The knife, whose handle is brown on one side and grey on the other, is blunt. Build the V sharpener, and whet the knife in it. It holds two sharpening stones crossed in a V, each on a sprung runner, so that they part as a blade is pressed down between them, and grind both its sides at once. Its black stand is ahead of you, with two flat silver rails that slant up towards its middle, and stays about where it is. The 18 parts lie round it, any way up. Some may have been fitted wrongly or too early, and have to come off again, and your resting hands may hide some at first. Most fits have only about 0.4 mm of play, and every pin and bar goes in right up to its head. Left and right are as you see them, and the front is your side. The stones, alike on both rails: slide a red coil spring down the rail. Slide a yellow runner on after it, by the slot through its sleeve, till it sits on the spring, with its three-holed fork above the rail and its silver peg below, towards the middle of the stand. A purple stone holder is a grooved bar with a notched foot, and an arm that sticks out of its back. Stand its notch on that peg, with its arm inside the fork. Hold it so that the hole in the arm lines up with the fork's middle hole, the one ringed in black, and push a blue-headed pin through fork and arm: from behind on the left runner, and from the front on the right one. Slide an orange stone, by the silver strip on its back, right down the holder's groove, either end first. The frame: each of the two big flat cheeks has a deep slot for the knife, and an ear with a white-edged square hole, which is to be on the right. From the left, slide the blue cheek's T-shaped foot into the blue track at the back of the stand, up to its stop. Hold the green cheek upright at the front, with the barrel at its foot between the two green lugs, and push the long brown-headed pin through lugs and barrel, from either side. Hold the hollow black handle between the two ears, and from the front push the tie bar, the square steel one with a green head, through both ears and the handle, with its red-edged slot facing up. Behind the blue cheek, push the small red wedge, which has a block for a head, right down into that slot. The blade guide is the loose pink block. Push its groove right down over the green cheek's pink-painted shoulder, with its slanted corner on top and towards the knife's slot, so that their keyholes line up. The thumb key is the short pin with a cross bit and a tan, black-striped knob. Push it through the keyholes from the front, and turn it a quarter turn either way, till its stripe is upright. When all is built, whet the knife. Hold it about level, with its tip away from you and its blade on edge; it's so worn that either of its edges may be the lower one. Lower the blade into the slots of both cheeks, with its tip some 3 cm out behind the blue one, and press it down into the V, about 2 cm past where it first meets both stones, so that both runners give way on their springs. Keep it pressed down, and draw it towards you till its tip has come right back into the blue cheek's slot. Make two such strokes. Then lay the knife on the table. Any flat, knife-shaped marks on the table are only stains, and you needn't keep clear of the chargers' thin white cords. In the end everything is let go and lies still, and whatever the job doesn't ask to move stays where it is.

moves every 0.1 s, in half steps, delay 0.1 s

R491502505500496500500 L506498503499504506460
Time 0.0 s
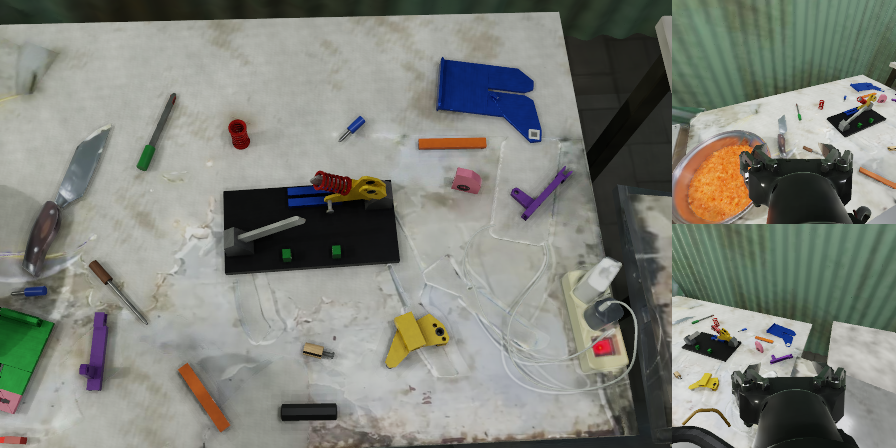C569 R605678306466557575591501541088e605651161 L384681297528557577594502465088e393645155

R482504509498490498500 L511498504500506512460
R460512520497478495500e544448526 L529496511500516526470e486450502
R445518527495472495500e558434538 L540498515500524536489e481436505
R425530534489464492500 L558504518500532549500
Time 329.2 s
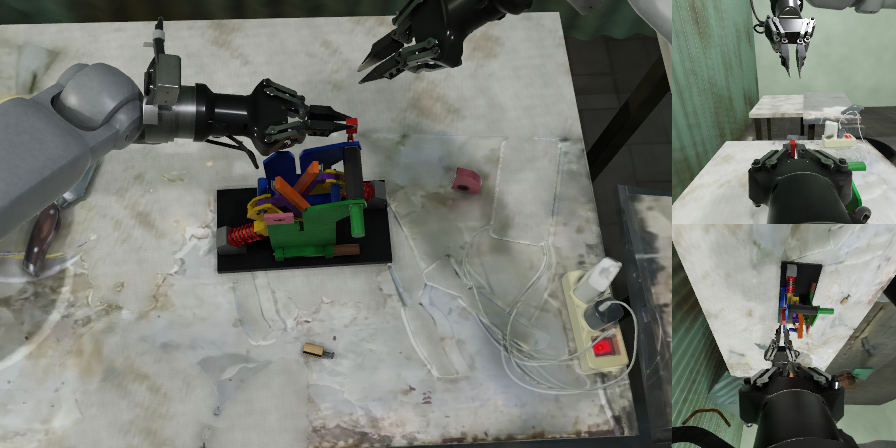C569 R507670359431572495511503401013e605604287 L508695360597523504503501400008e391636288

L500502498
L500504500e507482507
Le509478510
L498506500
L500504500
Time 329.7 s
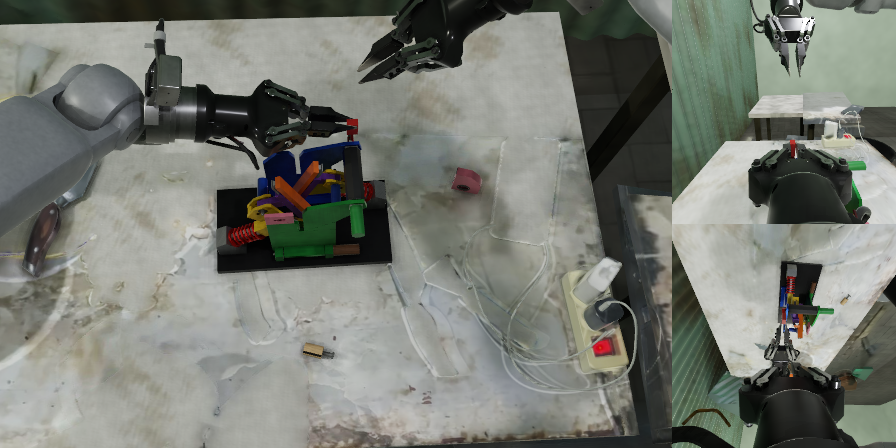C569 R507670359431572495511503401013e605604287 L508696360597523503503501400008e392634289

hold
L500504498
L500506498
L500510498e507488505
L500512500e509488508
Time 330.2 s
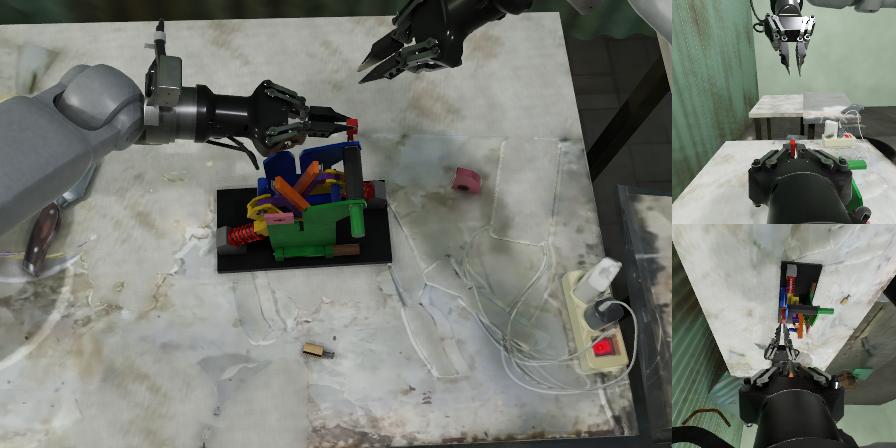C569 R507670359431572495511503401013e605604287 L508696360597523503503501400008e393633290

L498510500
hold
hold
hold
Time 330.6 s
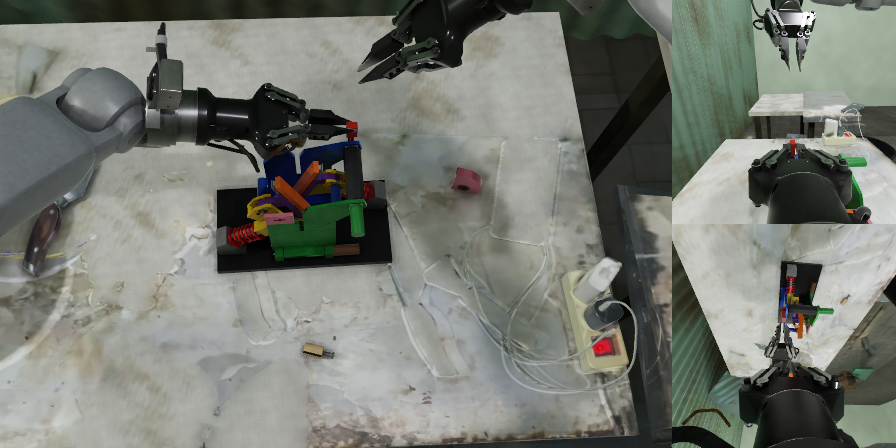C569 R507670359431572495511503401013e605604287 L508698360597523503503501400008e394632291

L498510500
L498520498502502502492
L498524498
L500518500
L500516500
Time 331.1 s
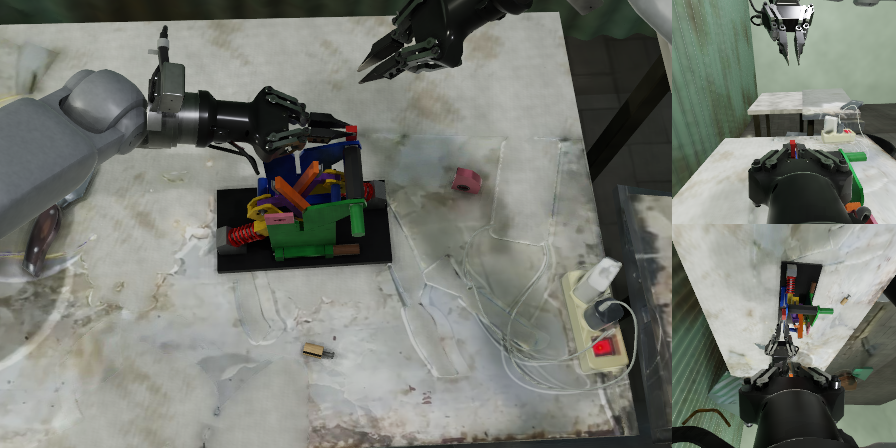C569 R507670359431572495511503401013e605604287 L508700360597524503502502400008e394633291

L498514500e509494506
L498510500e507492505
L498506500
L498504500
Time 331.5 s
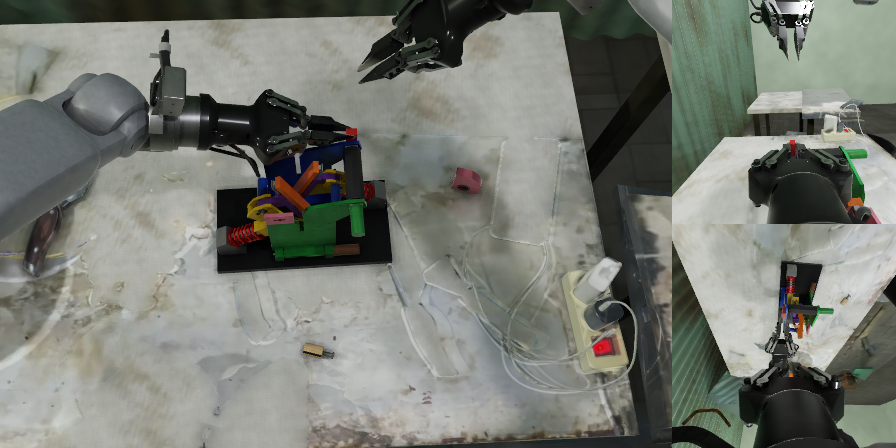C569 R507670359431572495511503401013e605604287 L508702360597523502502502400008e396633292

L498504500
L498506500
L500506500
L500504500
L498504500
L498504500
L498504500
L498504500
L498504500
L498504500
L498504500498500502514
L498504500498500502509
L500502500500500500506
hold
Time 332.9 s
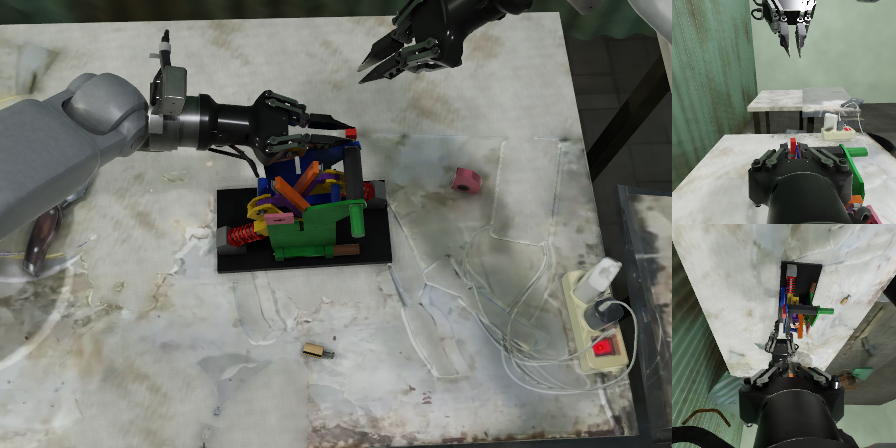C569 R507670359431572495511503401013e605604287 L508703360597525503502501400016e396633292

hold
hold
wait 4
R510510502500502498522 L488496500
R518520501498504498522 L476494498
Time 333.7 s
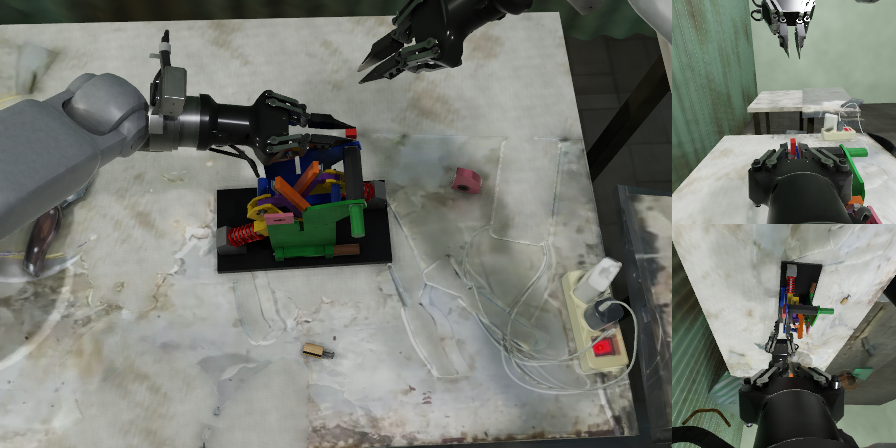C569 R507670359431572495511503401016e605604287 L508702360597524502502501400016e395632292

R543544499497510493516 L454486498
R563564499498514489500 L442478496
R586586494496516487500 L418476484499500504500
R597596492496518487500 L399478471499502508500
